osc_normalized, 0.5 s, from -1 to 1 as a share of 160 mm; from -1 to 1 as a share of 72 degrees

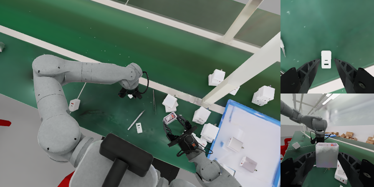R 264 -86 170, 50 87 -7, 87 -50 0, 55. L 339 156 12, 1 -1 -100, 34 94 0, 39. Camera 79 -28 1014, 26 14 -95, 46 -89 0

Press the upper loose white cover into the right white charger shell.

[0.000, 0.000, 0.000, 0.000, 0.000, 0.000, 0.62, 0.005, 0.001, -0.001, -0.002, -0.002, 0.001, 0.34]
